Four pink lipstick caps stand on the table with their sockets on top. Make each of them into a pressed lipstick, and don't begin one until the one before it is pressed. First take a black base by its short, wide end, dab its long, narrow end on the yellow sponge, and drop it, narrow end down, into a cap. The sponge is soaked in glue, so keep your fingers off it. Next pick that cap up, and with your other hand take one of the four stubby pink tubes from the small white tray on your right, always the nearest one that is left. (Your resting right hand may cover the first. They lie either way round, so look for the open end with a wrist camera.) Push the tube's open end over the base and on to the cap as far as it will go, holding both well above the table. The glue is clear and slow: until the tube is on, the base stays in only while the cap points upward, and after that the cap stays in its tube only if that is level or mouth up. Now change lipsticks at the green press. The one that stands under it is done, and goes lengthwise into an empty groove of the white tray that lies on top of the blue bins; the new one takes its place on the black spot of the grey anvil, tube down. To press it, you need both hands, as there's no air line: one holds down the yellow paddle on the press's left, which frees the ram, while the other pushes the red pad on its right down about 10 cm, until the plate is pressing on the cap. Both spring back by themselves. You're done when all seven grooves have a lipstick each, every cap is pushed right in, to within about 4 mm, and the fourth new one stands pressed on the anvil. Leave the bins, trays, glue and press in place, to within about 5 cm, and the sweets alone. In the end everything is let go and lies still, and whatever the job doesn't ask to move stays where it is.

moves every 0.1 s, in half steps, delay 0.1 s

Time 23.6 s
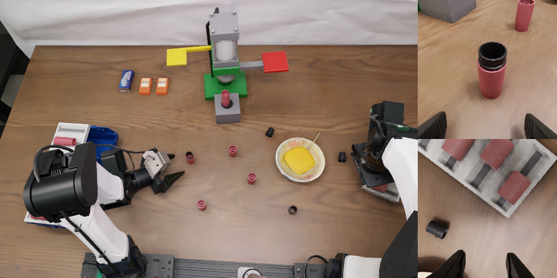C565 R588692311518598504510502400035 L464711328580540545549498413059

R537514487511560559500
R535514491513562561500
R532516495513558559500
R530518500514554555500
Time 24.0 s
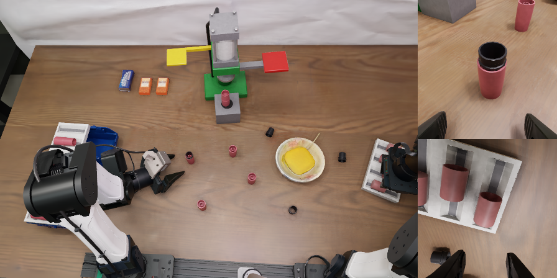C565 R599694306492600504473501404035 L464711328580540545549498413059

R512532505513536539500
R501542510512520525500
R489534511509508515500
R484526503505504512500
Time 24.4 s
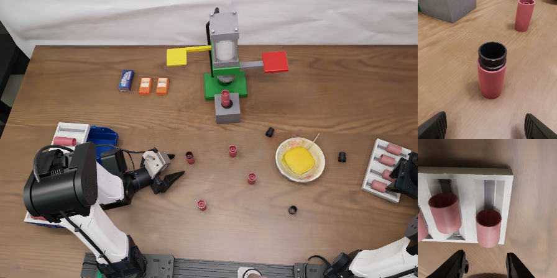C565 R604699306476596511454499411035 L464711328580540545549498413059

R482520495501502510500
R483516493501502508500
R483516493498502506500
R483516493498500506500
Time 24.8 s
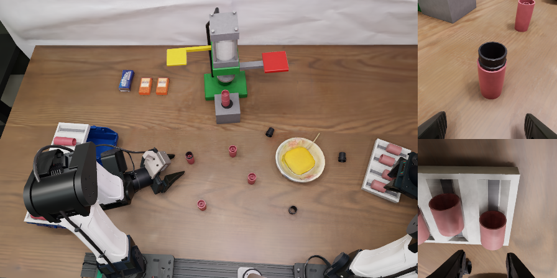C565 R603700306475596513453499412035 L464711328580540545549498413059

R485516493
R488512495
R492506497
R496502500
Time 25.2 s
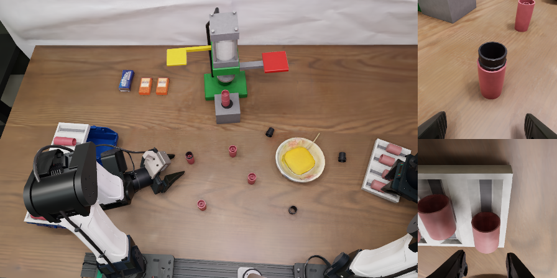C565 R602702305473595512453498412035 L464711328580540545549498413059

hold
hold
hold
R498508504 L512498505502500500500
R495516506502496500500 L523498512504500500500
